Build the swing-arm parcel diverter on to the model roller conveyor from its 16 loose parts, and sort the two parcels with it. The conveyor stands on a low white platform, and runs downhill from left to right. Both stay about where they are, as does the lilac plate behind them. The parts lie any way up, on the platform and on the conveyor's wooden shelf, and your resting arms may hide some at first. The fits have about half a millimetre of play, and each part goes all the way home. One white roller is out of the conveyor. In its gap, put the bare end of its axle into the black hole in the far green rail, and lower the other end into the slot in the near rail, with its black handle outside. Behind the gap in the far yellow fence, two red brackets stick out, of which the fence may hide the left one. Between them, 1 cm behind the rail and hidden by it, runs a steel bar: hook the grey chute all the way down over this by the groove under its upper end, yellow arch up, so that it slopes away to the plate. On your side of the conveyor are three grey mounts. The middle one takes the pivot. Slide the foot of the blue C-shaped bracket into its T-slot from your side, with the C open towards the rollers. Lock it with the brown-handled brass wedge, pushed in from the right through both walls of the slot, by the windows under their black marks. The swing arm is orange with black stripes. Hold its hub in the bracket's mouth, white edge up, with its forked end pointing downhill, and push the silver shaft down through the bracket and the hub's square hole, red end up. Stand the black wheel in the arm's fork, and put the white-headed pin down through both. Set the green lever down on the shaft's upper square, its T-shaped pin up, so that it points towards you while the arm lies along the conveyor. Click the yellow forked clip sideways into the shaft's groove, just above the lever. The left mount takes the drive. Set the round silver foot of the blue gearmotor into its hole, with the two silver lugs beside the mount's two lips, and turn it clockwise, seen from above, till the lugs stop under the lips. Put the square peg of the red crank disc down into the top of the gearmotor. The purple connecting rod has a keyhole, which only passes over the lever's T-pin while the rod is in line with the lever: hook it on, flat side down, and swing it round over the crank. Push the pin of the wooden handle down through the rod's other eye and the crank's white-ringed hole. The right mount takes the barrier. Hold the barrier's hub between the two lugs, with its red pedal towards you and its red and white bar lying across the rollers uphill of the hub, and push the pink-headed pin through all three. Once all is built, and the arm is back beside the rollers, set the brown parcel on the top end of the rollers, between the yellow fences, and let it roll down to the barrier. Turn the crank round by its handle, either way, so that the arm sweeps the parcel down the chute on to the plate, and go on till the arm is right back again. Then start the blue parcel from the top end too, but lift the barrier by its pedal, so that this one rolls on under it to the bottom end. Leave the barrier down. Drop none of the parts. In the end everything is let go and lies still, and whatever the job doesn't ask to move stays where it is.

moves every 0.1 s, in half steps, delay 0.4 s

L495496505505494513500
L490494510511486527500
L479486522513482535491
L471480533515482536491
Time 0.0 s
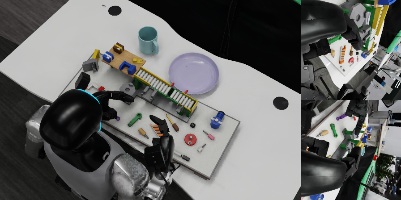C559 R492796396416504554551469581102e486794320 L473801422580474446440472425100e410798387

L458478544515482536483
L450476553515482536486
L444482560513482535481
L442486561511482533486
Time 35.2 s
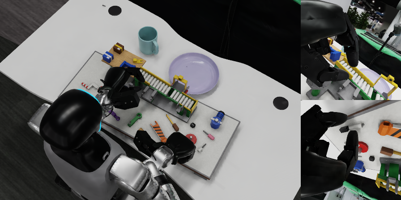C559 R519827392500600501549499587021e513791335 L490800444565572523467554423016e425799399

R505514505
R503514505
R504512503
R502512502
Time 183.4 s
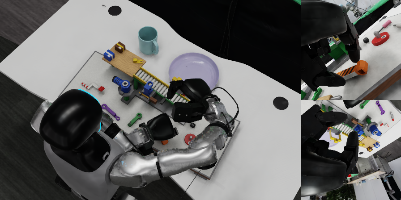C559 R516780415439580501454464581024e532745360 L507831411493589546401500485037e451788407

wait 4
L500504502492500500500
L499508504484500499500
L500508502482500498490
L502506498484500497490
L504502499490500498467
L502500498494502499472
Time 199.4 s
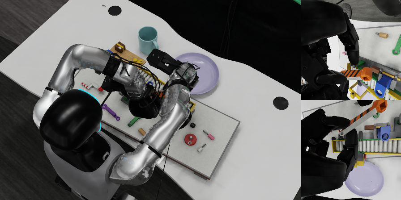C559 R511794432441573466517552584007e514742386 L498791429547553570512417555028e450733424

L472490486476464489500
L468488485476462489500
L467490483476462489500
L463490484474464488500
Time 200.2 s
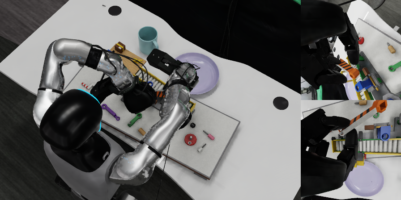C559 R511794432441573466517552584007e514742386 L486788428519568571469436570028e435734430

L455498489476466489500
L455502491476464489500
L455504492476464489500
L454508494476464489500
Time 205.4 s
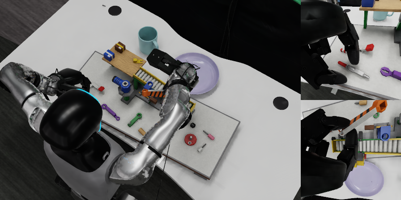C559 R511794432441573466517552584007e514742386 L436825445516596477430495429028e399754422

L507514506502494502500
L505514505502494502500
L505508505504496503500
L503502507
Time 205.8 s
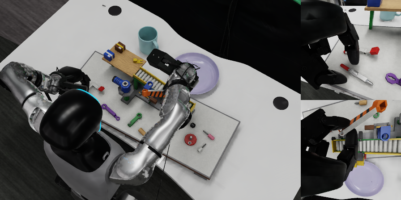C559 R511794432441573466517552584007e514742386 L436826448514597479435493424028e399755423

L501500504
L505498503
L505498503
L504498503
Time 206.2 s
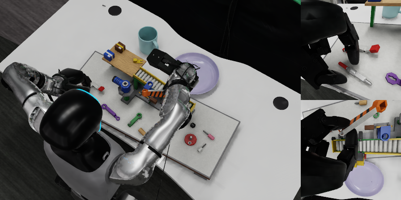C559 R511794432441573466517552584007e514742386 L436828448513597480438492422028e400756424

L504498503
hold
hold
hold
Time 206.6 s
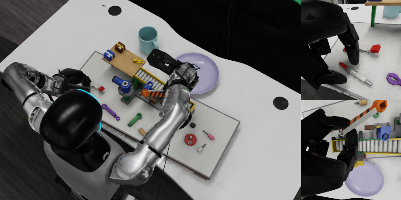C559 R511794432441573466517552584007e514742386 L436828448513597480438492422028e401756424

hold
L509506494
L515510489500502498500
L515510487
L508514489498502498495
L506514491498502500495
L506516491
L503514495
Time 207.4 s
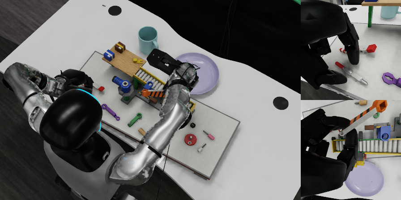C559 R511794432441573466517552584007e514742386 L439829447514597481437494423028e401758424

L501516494
L498512498
L496508499500500500491
L496508499500500500491
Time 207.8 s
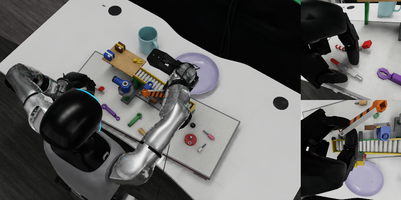C559 R511794432441573466517552584007e514742386 L440832445515597480436494423025e402759425

L496506497500500502480
L497504495500500502483
L495504497500500502492
L496504497
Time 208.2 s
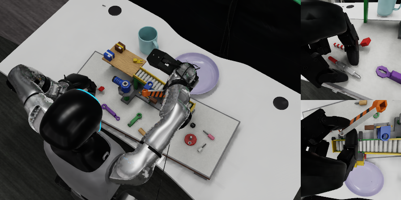C559 R511794432441573466517552584007e514742386 L441833445515597480436494423019e403761425

L496502497
L497502495
L496502497
L496502497
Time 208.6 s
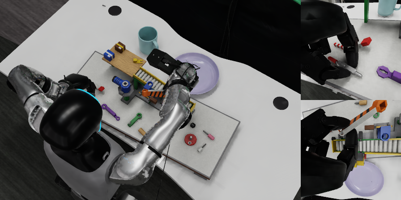C559 R511794432441573466517552584007e514742386 L440833445515597481436495423008e403761425

L496502497
L498502498
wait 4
L498494498
L498486498
L500466500
L507448506
L510450510506486491496
L514462511509472486496
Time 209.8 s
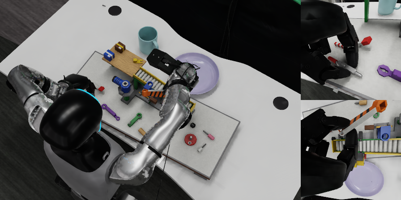C559 R511794432441573466517552584007e514742386 L440833444514597480436493423008e402760425

L511470517514462482496
L506472520514458482496
L503472523516458483496
L501472525516458483496
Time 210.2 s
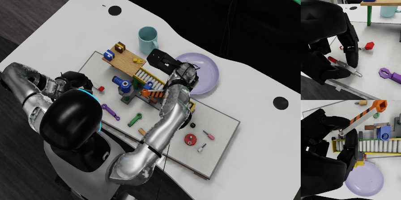C559 R511794432441573466517552584007e514742386 L439827444516597481442494419008e400756423

L499472526516458483496
L499472526516458483496
L496474528516458483496
L496474528516458483496
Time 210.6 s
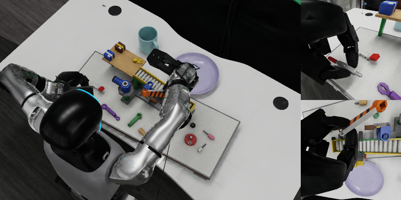C559 R511794432441573466517552584007e514742386 L438824446527596493464503407008e398756422

L496476528516458483496
L498476528514458482496
L496478530514456482496
L494478529514456482496
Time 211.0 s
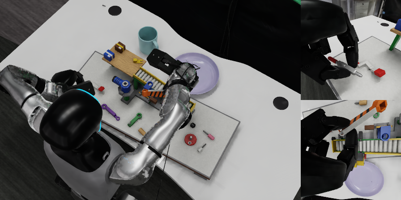C559 R511794432441573466517552584007e514742386 L436821450533594508489512401008e398757421

L491480531513456484496
L489480532513456486496
L491482533513454486496
L485482534513452488496
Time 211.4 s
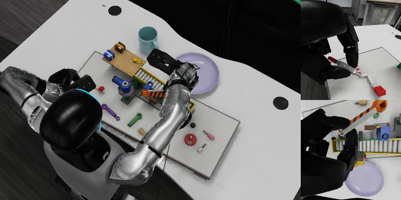C559 R511794432441573466517552584007e514742386 L435819453537590522515517403008e397759421

L500476531514468491496e478626418
L506454548522468492496e512646413
L489436571528460496496
L465446570520452502496
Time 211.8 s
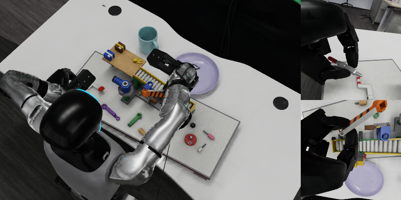C559 R511794432441573466517552584007e514742386 L431822454536589529540514409008e398767417

L465470548508452502496e581568482
L468482536500452502496
L467486532495452503496
L472494527491454502496
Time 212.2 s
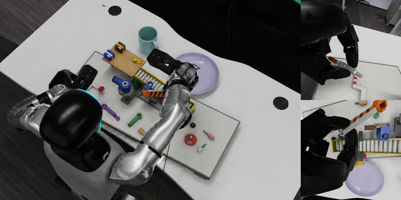C559 R511794432441573466517552584007e514742386 L433819458535585538556514418008e400786406

L475500521489456502496
L478504518485458501496
L483508515484460501495
L487512512483460503495
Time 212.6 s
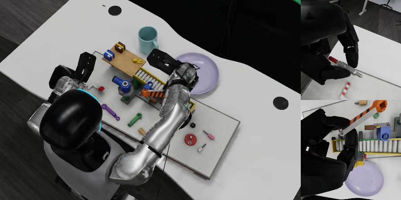C559 R511794432441573466517552584007e514742386 L431818464526587543576510436008e415795404

L490514508483460503495
L492516507483462503495
L494514507487468503495
L496508507491476504495
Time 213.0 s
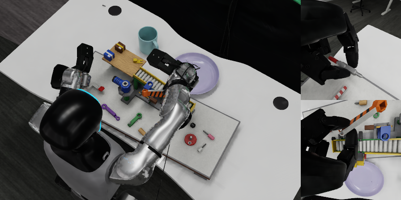C559 R511794432441573466517552584007e514742386 L428822466516592537591500459008e430794409

L500504508495482503495
L502500511497484504495
L504500511499484504495
L504500511499484504495
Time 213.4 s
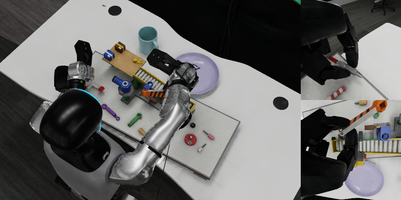C559 R511794432441573466517552584007e514742386 L427827466511596527598495479008e438790414

L501496513501488504495
L503488515503494505495
L501482516507500508495
L502478519509502508495
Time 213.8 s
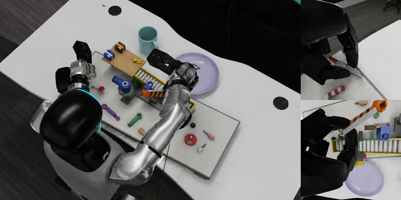C559 R511794432441573466517552584007e514742386 L426830465509597523599493490008e440787417

L504476521511502506495
L504478519509504506495
L503480515507504506495
L502486511505502503495
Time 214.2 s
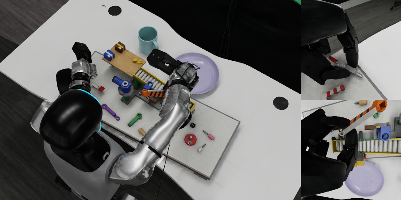C559 R511794432441573466517552584007e514742386 L426831464508598520600493495008e441785419

L501492506
hold
hold
hold
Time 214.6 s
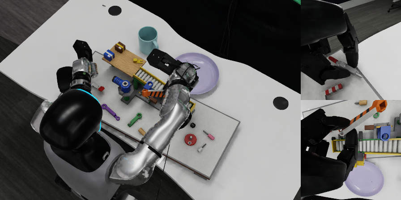C559 R511794432441573466517552584007e514742386 L426829467506597524600495494008e442785419

hold
L502500498498498500495
L507500497498496498495
L505502495
L501504494
L498508498
L498514498
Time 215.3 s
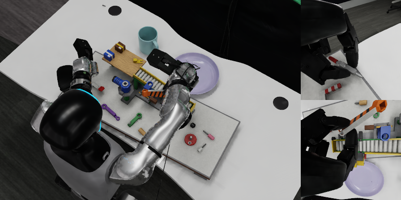C559 R511794432441573466517552584007e514742386 L427828467506597524600495494008e442784419

L498520498
L496520497
L496516499e507492504
L498516498e509490506
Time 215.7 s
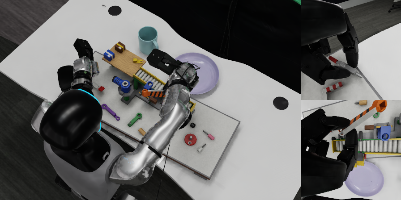C559 R511794432441573466517552584007e514742386 L428829467506597524600495495008e443784419

L495518497
L497516495
L500510498
hold
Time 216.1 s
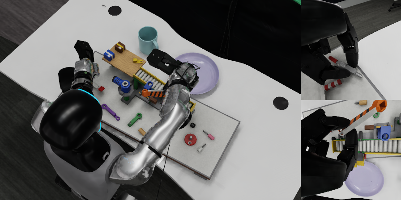C559 R511794432441573466517552584007e514742386 L428831467507597525600494495008e443784419

hold
hold
hold
L500502498498500500516
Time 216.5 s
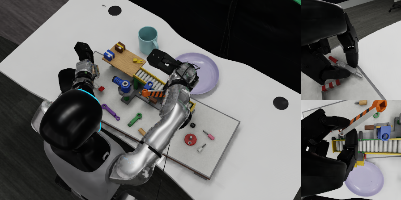C559 R511794432441573466517552584007e514742386 L427833467506597524600495495008e443783420

L500500500500500500516
L500500500500500500512
L500500500500500500508
L500500500500500500506
L500500500500500500506
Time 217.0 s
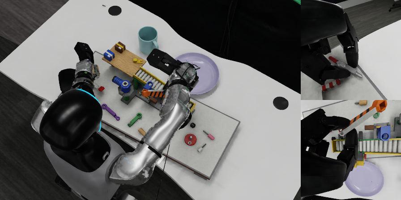C559 R511794432441573466517552584007e514742386 L427833467507597524600494495011e443783420

L500500500500500500505
L500500500500500500505
R500498498508512500497 L500492500500500500505
R503496496517522497497 L500484500500500500505
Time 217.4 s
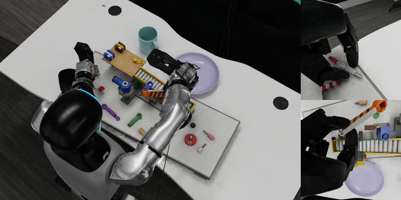C559 R511794432441573466517552584007e515741385 L427833467507597524600494495014e443783420

R502492492523530497497 L500466500500500500505
R500492490523530497497 L502452500500502500505
R501492486523530497497 L500454500500514510505
R501494486523528497497 L498462500500528520505e522506482
R501500484523528497497 L498468498499536526505e515514479
R501506484525528497497 L491468496498536530505
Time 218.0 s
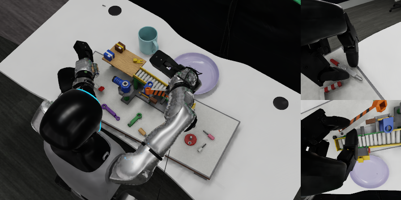C559 R513793431440579486533540585007e518737380 L427829466507597524600494495014e445783419

R501514486525528497497 L490468498498536530505
R499524487525528497497 L498468498498538530505
R493532494527528498497 L501472496500538529505
R490536500527528498497 L499472496502538527505
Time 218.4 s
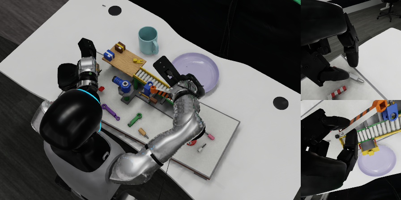C559 R517793428443581510551526582007e523735373 L427824466499598522597506477014e446785416

R482542508527528498497 L497474495505538526505
R478540516525524497497e509564508 L496474497505534524505
R476528517521518498497e507558506 L498478500505526517505
R477514520519512498497 L500482500505522515505
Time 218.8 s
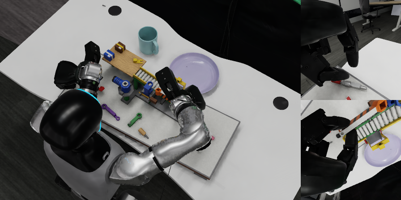C559 R518798426449581529565515574007e527739369 L426821465490597522589518458014e443790412

R479504524519508498497 L496488497505520513505
R479506520515508499497 L496490497504520511505
R482506517512506501497 L498490498504516509505
R483504513510504500497 L498492498503510507505e506508479
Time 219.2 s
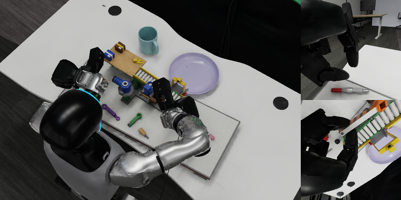C559 R516807426456578545577506564007e529749370 L425818464484595526576529442015e440794407

R486500507506502501497 L497494495504520509505e499514465
R489496506 L487492493505530515505
R489494504e504516491 L485488495508536520505
R489494504e504518491 L496484497508540518505
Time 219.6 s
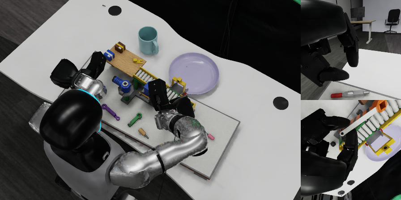C559 R514810429461576552580500560007e528753372 L426817464482594530567534434015e435797404

R491492506504496503497 L500488498507542514505
R492488507506496501497 L499488496507542514505
R493494503 L501494496506542511505
R493496503 L499494496508542512505
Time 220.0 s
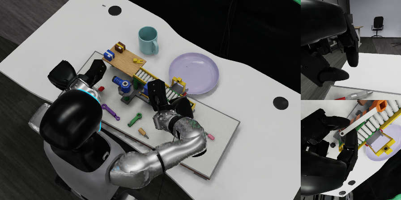C559 R514811429461576553581501559007e527755372 L424816462480591536548541422015e429800397

R494500501 L498494498505526507505
R496502497 L496494497504510501505
L492496498502498498505
L486498497502496500505
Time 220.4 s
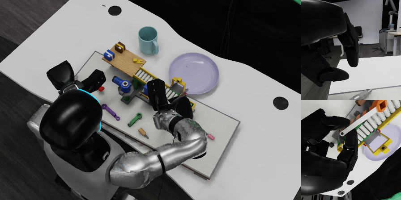C559 R513809430461574554580499560007e528756371 L425816461482588544520547414016e421801391

L484500497500496500505
L484500497500496500505
L488500499500496500505
L492500500500496500505
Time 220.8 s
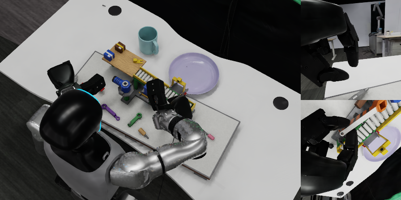C559 R513809430460574554580499560007e528757371 L426815461485587546515548414016e418800389

L494502499
hold
hold
hold
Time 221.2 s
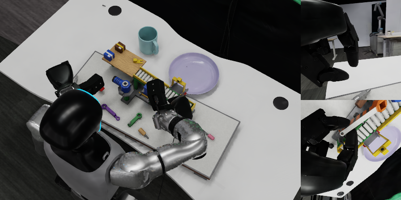C559 R513809430460574554580499560007e528757371 L425815461484587546516548414016e418800389

hold
L500500498501516506500
L499500496504530511500
L505496495505542513505
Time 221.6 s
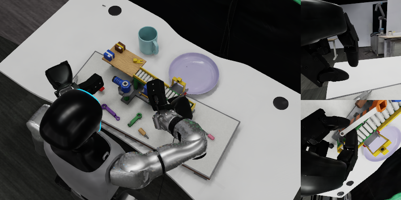C559 R513809430460574554580499560007e528757371 L424815461484587546516549414016e416800388

L511494498508546512505
L511494498508546512505
L507496497506544511505
L507496497506542511505
L505496497506542511505
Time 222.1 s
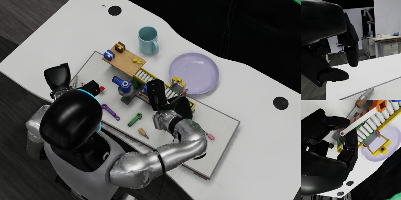C559 R513809430460574554580499560007e528757371 L423816460486585551494550414017e409798385

Re501512494 L503498496506542511505
Re501512494 L499500496505540513505
L499502496507540514505
R501496504 L497502495507540516505
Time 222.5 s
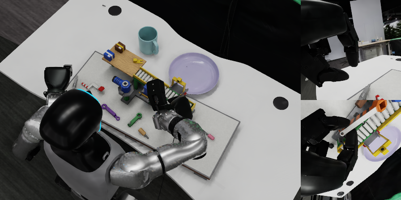C559 R513809430460574554580499560007e528757371 L424816459492583556470551420017e401794384

L497504495507538516505
L495504495506538518505
L495506495506536518506
L495508495508536520505
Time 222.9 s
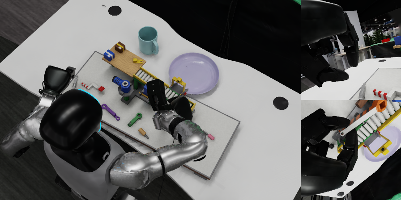C559 R513809430460574554580500560007e528758370 L425816457501580561442550436017e394788385

L495510495508534522505
L495510495509534524505
L495512497511532525505
L495514497513532527505
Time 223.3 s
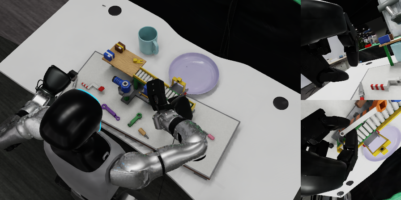C559 R513809430460574554580499560007e528758370 L425817456507577563423545454018e389783389

L492516498515530528505
Re501512496 L492516498515530528505
Re501512494 L492516500513528527505
L491514502511526525505
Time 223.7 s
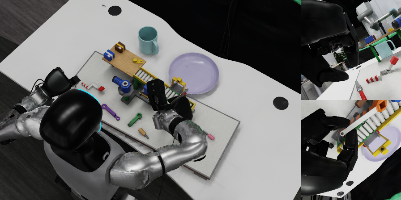C559 R513809430460574554580499560007e528758370 L426820455510574566409534476018e388780393

R502496502 L491512504510518520505
L491512506508518518505
L489512506510520520505
L488510508510518519500
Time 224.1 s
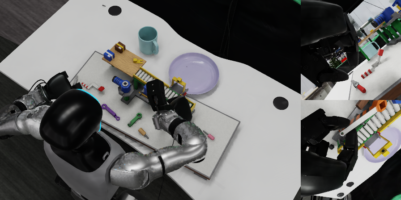C559 R512810430459574554580500560007e528760370 L426823454513571570402520497018e388778396

L489506506506508511500
L488500510503500505500
L487494512
L489494512
